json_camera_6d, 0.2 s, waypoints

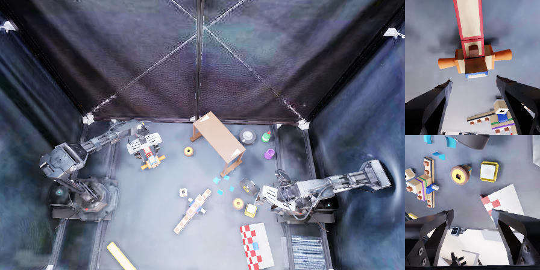R 246 292 1044, -44 47 77, 86 47 20, 57. L -252 101 1209, 8 62 78, 91 -37 20, 57. Camera 1245, 3 -42 -91
{"right": {"position": [0.246, 0.292, 1.044], "rotation": [0.268, -0.746, 0.609, 0.858, 0.473, 0.202], "gripper": 0.057}, "left": {"position": [-0.252, 0.101, 1.209], "rotation": [-0.416, -0.689, 0.593, 0.906, -0.370, 0.205], "gripper": 0.057}}

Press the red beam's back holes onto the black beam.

{"right": {"position": [0.246, 0.292, 1.044], "rotation": [0.269, -0.746, 0.609, 0.858, 0.473, 0.201], "gripper": 0.058}, "left": {"position": [-0.253, 0.084, 1.195], "rotation": [-0.046, -0.787, 0.615, 0.994, -0.095, -0.048], "gripper": 0.057}}
